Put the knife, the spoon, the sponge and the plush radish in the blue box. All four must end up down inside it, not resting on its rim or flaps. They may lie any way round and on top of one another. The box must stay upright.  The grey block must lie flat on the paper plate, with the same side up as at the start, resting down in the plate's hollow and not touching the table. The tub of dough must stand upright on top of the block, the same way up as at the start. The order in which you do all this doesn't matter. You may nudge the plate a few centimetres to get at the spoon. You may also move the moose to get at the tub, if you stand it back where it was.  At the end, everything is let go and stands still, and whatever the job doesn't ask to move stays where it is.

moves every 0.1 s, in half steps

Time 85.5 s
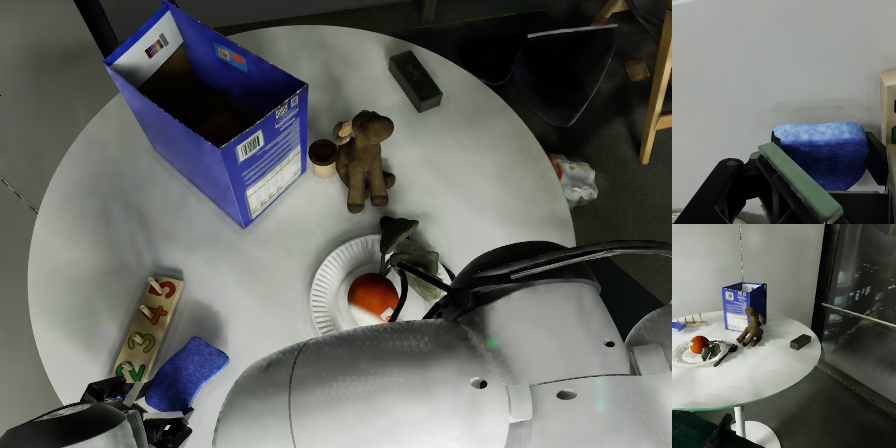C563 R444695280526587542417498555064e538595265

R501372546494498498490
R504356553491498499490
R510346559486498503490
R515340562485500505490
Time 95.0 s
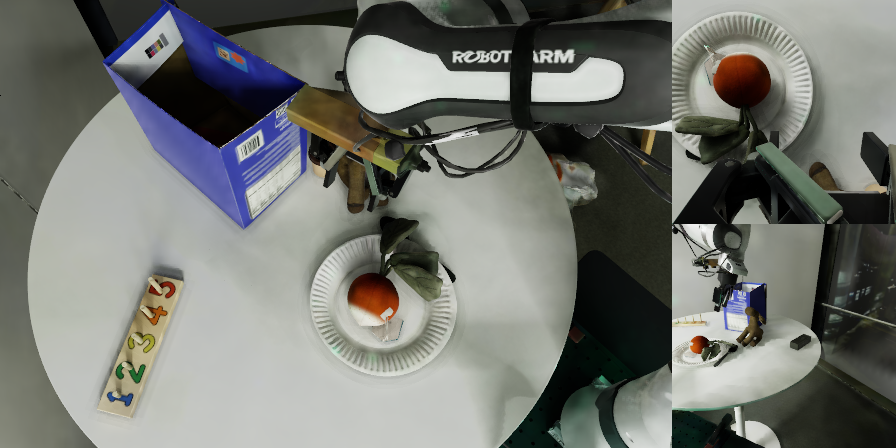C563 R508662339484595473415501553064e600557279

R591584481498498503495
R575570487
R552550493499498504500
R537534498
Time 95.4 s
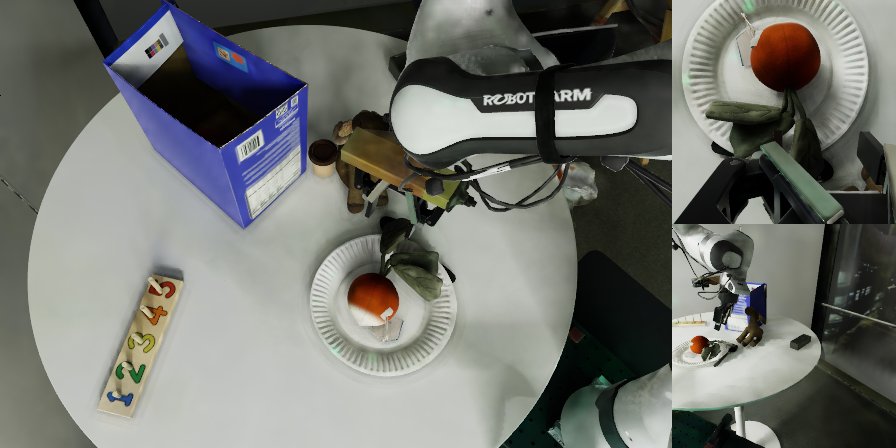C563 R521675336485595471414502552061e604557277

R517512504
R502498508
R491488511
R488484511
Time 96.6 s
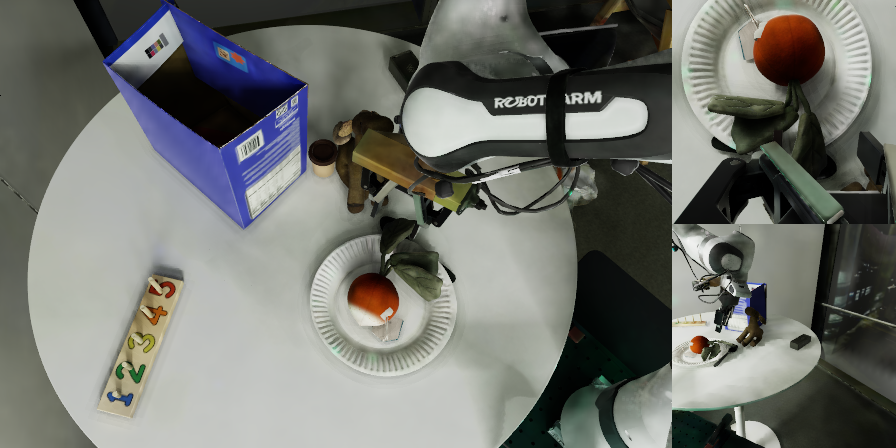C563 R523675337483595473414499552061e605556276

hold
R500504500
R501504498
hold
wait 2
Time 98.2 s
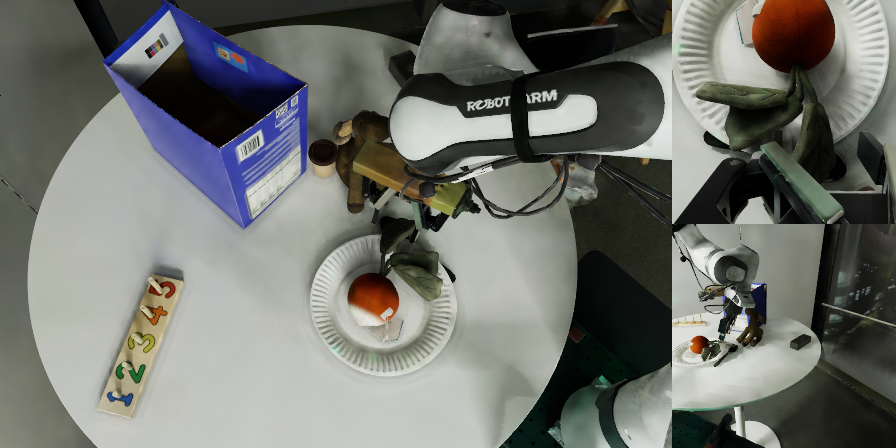C563 R524685339485594470413502550061e599557282

R506566523
R507556522
R505536518
R503522514
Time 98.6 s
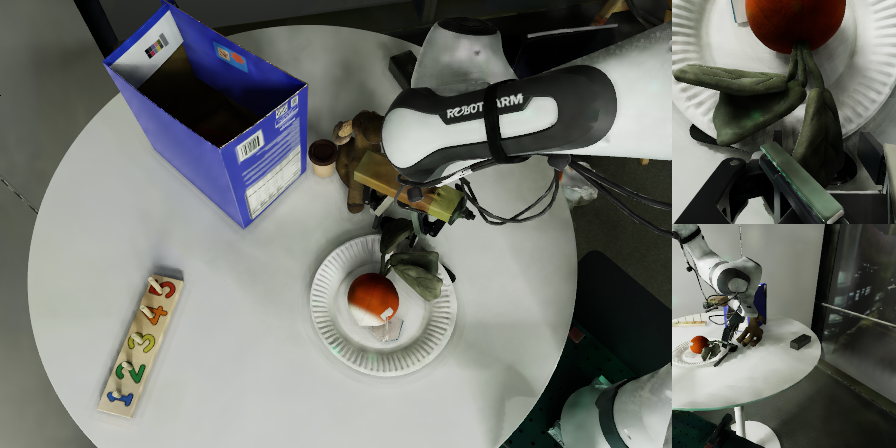C563 R525693341485594469413502550061e594559286

R501510513505500503492
R500506512505500503492
R501502510505500503485
R501500510504500501491
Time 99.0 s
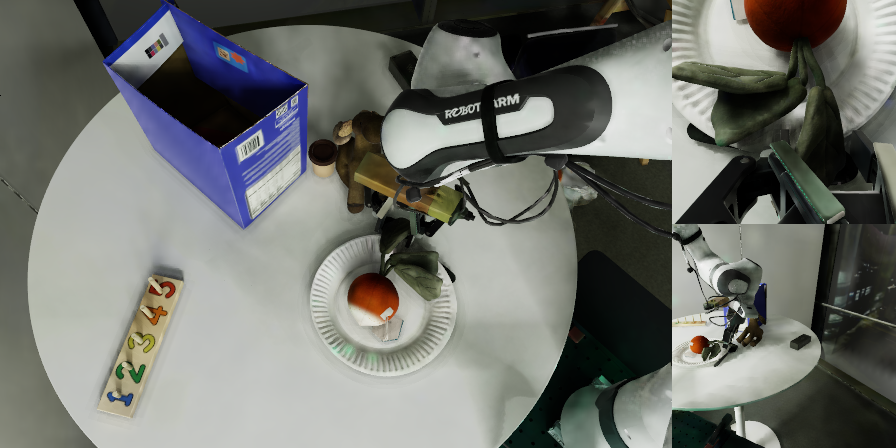C563 R525694341485594470413502549047e594559287

R501494510504500501482
R501490510504500501489
R502486508504500501480
R507482504503500499489
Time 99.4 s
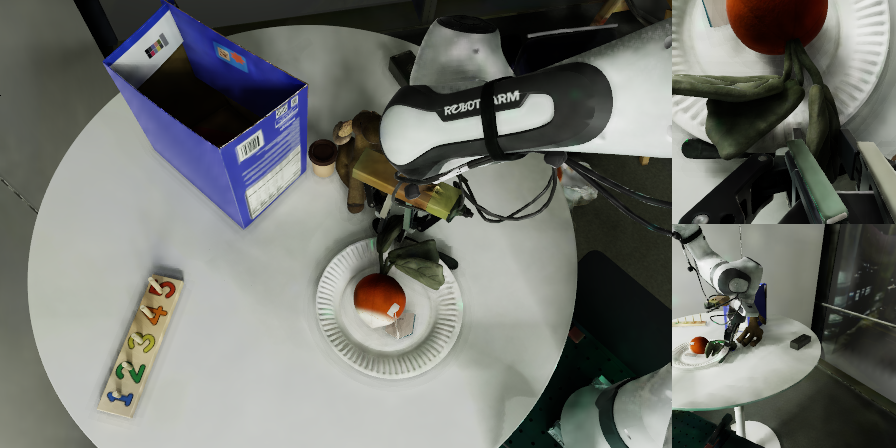C563 R523693342484594470413501549028e594559287

R509482501503500499479
R512482496501500498488
R514486497501500498478
R515488495501502498486
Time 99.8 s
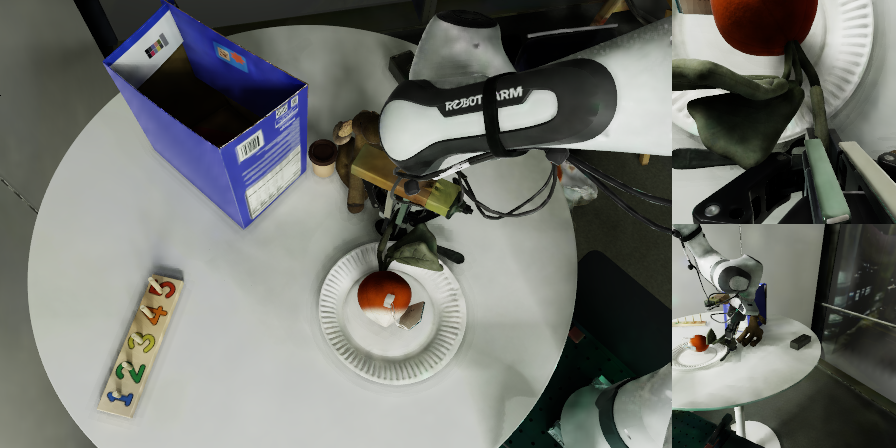C563 R523691342483594470413500549012e594559286

R516490498504502498488
R516490498504502498492
R514490497504502498493
R514490497504502498493
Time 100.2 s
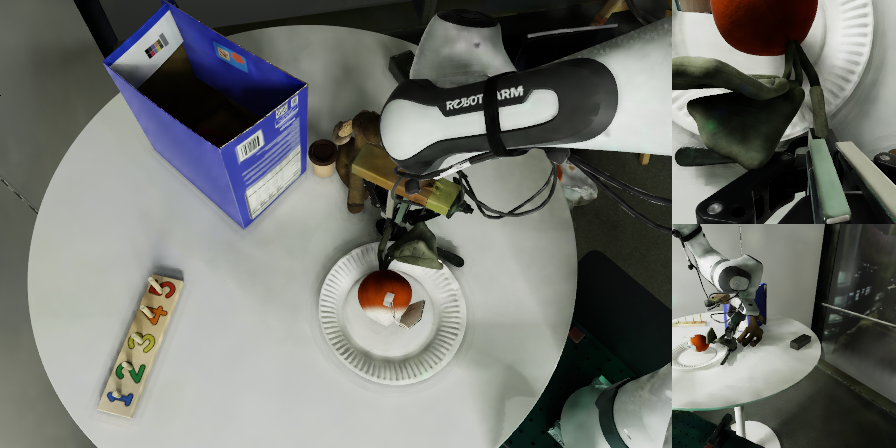C563 R523691343484594471413500549007e595559286

R514492497501502498493
R512494493
R507498493
R504500493
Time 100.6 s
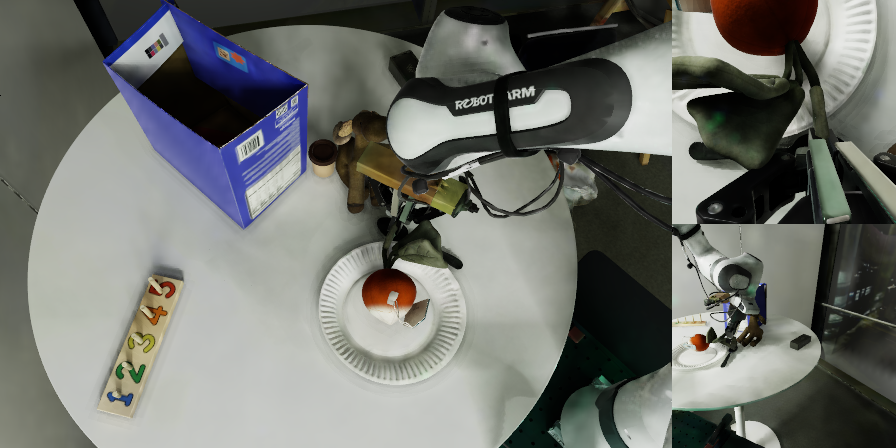C563 R525690343484594471413500550007e596558285

R501502496
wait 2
R498502503
R498502503
R498502503
R498502503
R498502503
R498502503
R498502503
R498502503
R498502503
R498502503
R498502503
R498502503
R498502503
R498502503
R498500503
R498500503
hold
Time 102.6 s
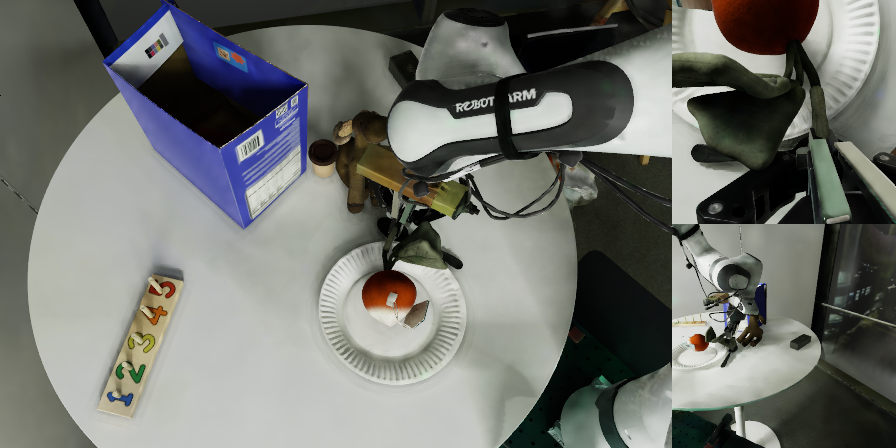C563 R525690342484594471413501550006e596558285

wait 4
R493476493
R486452489
R475414484502498501494
R468384477503496499494
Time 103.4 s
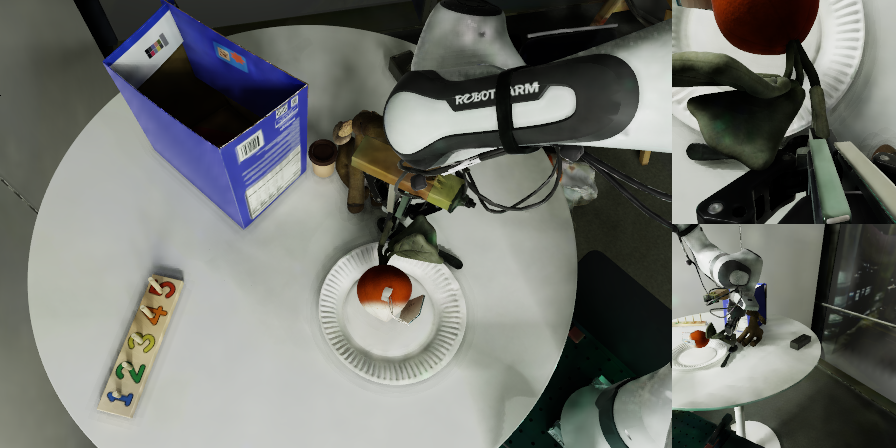C563 R523687343483594471413500550006e597558284

R452354490509492504494
R439340506513486506494
R428334522518482509495
R422336535521480509495
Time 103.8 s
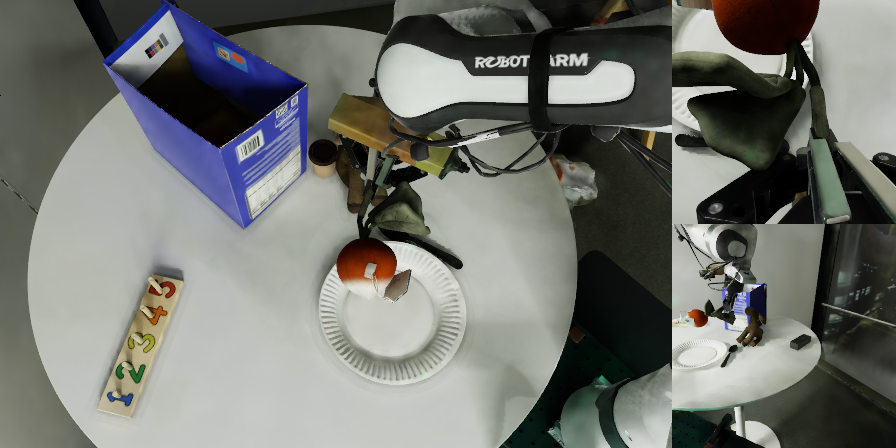C563 R512663346480595478410491543006e602557279

R418342542521478509495
R416346545522476507495
R410350551522474507495
R404356557523472505495
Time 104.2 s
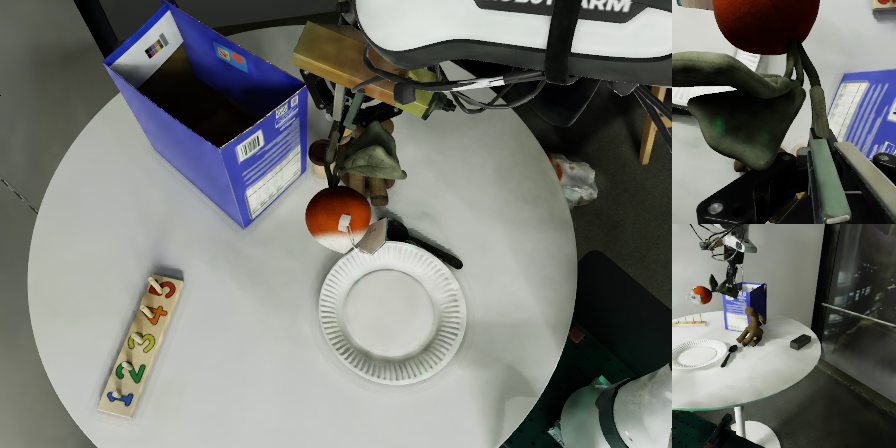C563 R501641352476596487407482533006e602557278

R391370565526468505495
R380382575527466506495
R367398583530462505495
R358412589533460505495
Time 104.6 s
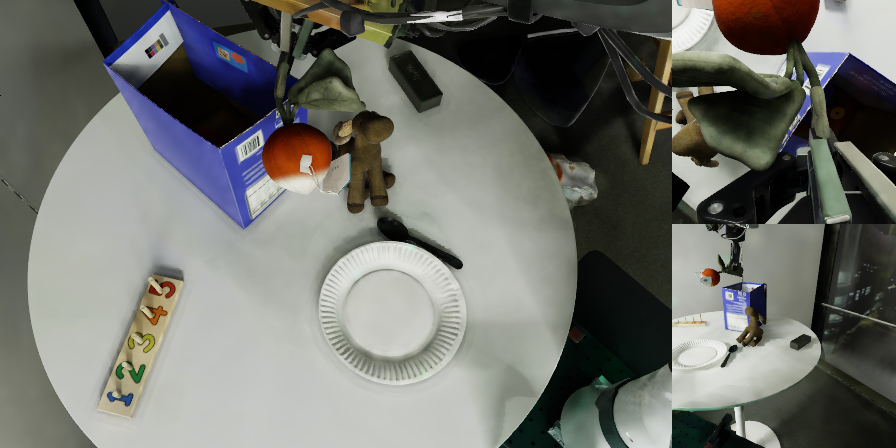C563 R483619364472596500405472513006e592559285

R347430596538458503495
R339446601541458503495
R338464600541458503495
R338478600541460503495
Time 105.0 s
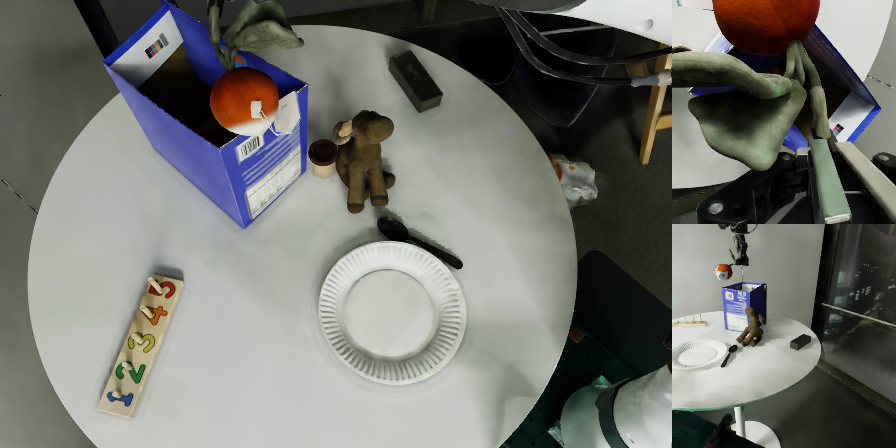C563 R463611377468594513405470488005e578566295

R354490593537464502495
R369496584535468501495
R394498567528474501495
R415494554522480503495
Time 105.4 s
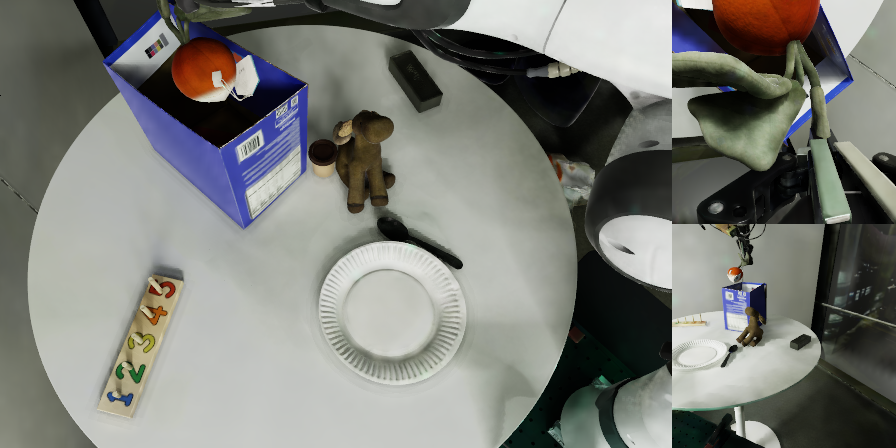C563 R446612388466591523408473471005e564577303

R441490536515486503495
R464488522509490501495
R479488510506494502495
R491488503
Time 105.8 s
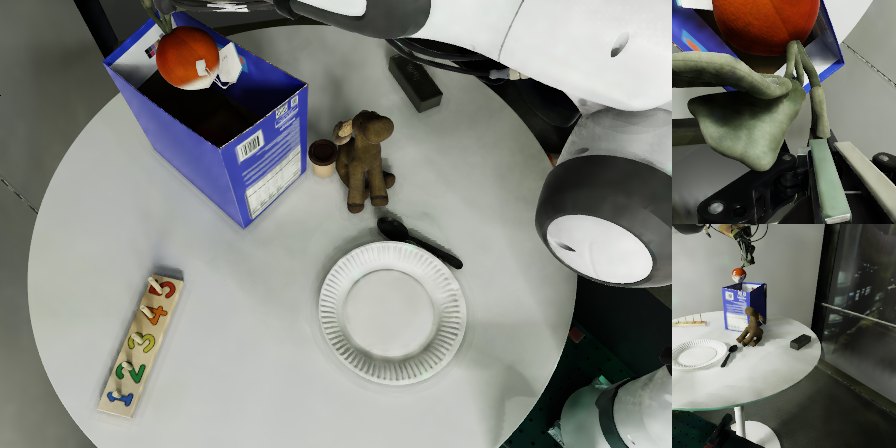C563 R441612392464590526410473467005e559582306

R496490499
R497492498
R498496496
hold
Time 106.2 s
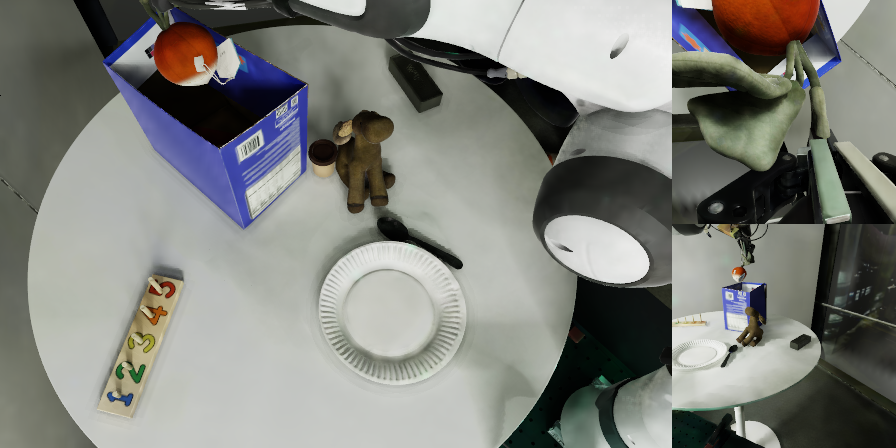C563 R440611392464589526410474465005e559583306

hold
hold
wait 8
R501522498498500496495
R501546498496500495495
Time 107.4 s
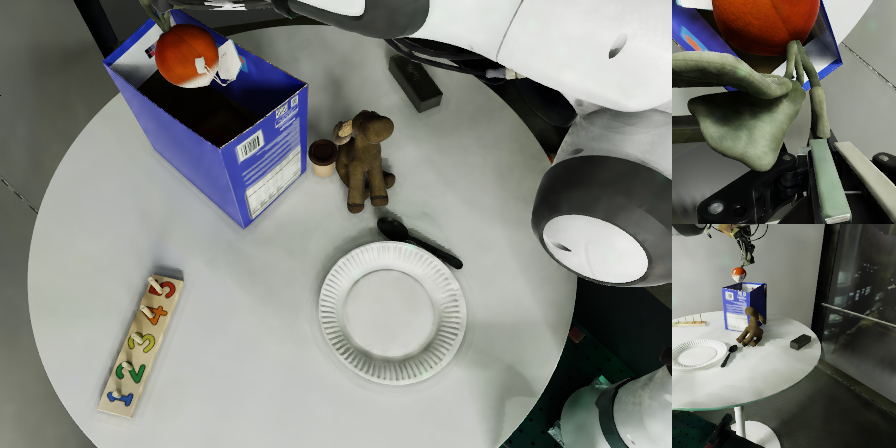C563 R440612392464590526410474465005e558583307

R500576500494500491495
R500600500492500490495
R501618498492500487495
R501624498492500487495
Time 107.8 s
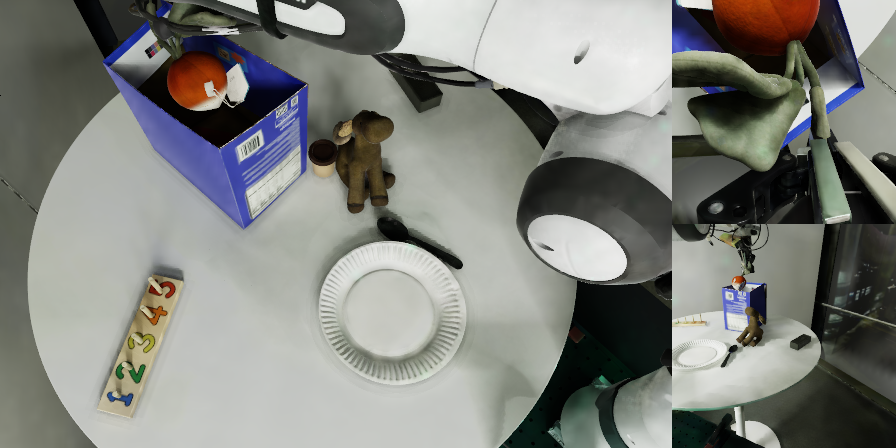C563 R440626391470593521408478466005e556586308

R499626497492500487495
R498626499492500487495
R498626499493500488495
R497628501493500488495
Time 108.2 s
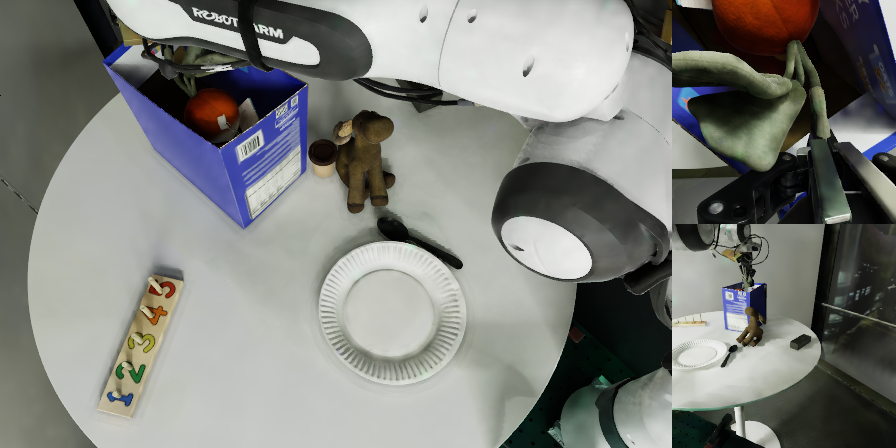C563 R441642391477596517407483467005e554591310

R497626501493500488495
R497626501492500490495
R494616501492500490495
R493606503494500491495
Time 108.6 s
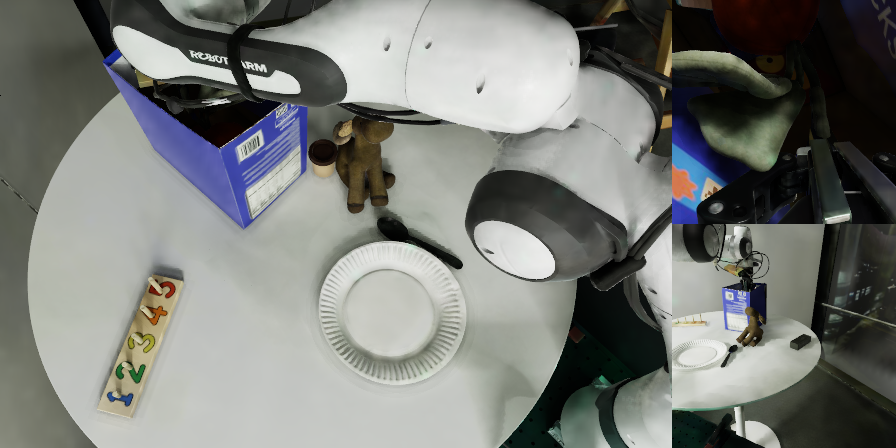C563 R442664390485598511406489467005e550598313

R490582505496500495495
R490564505496500495495
R490536505
R492516505
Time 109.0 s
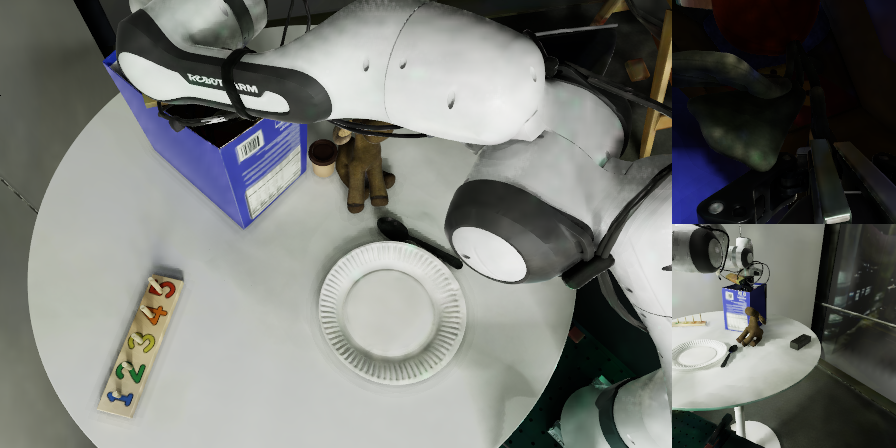C563 R441674390488599508406491468005e547604314

R493502503500500500521
R494496501502500501521
R497496501502500501520
R498498499500500500511
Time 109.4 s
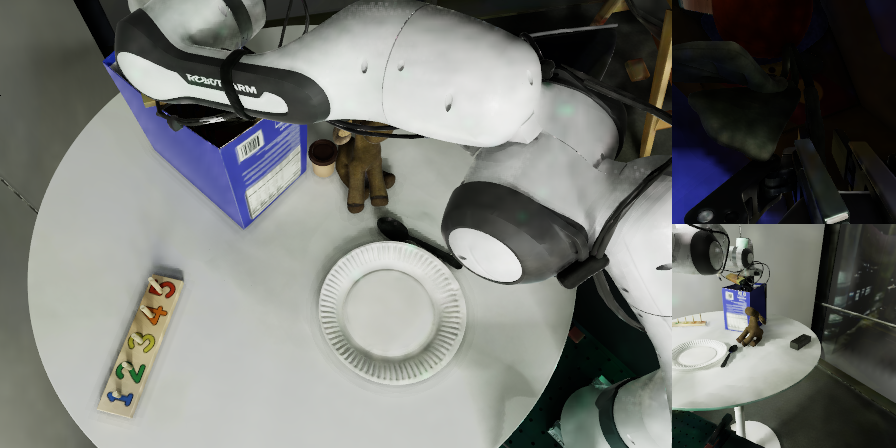C563 R441674391488599509406491468023e547605315

hold
hold
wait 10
R499474502502500504500
R499448502506500506500
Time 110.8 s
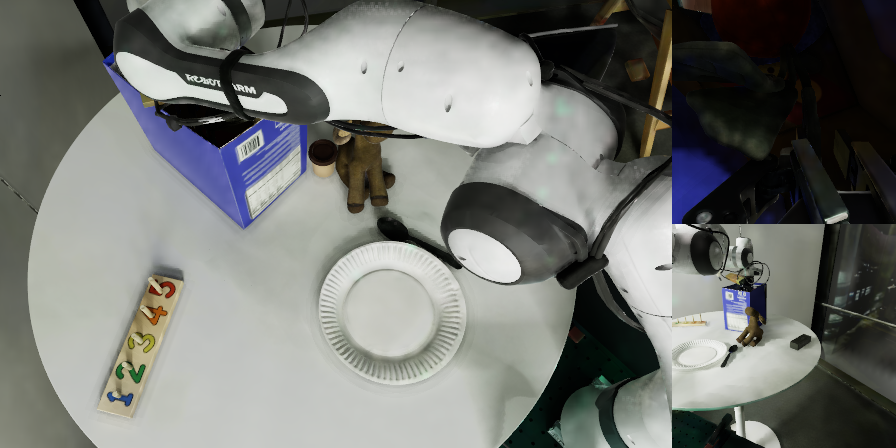C563 R441674391488599509406491467026e547605315

R501408503508500510500
R502374501510500514500
R506350499512500518500
R509344497512500518500
